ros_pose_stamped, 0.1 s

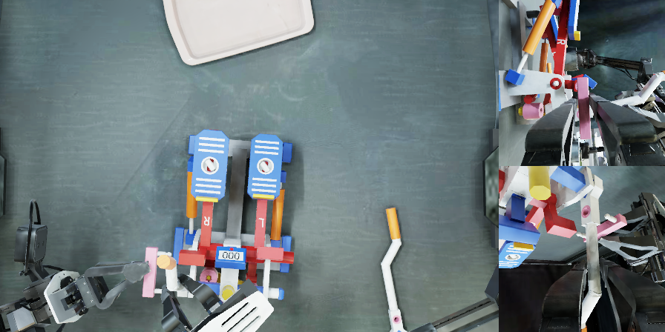R -123 86 181, 43 47 -77, -63 77 12, 11. L -109 137 124, 43 -90 -1, -1 -2 100, 11. Camera 3 6 871, 3 -2 -100, 0 -100 2
right_pose: {position: {x: -0.1232, y: 0.0858, z: 0.1814}, orientation: {x: -0.295, y: 0.893, z: 0.166, w: 0.297}}
right_gripper: {position: 0.0112}
left_pose: {position: {x: -0.1086, y: 0.1366, z: 0.1244}, orientation: {x: 0.695, y: 0.153, z: 0.160, w: 0.684}}
left_gripper: {position: 0.0111}

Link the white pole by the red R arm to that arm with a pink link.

right_pose: {position: {x: -0.1379, y: 0.0845, z: 0.1822}, orientation: {x: -0.314, y: 0.871, z: 0.142, w: 0.350}}
right_gripper: {position: 0.0000}
left_pose: {position: {x: -0.1112, y: 0.1335, z: 0.1233}, orientation: {x: 0.695, y: 0.156, z: 0.159, w: 0.684}}
left_gripper: {position: 0.0000}
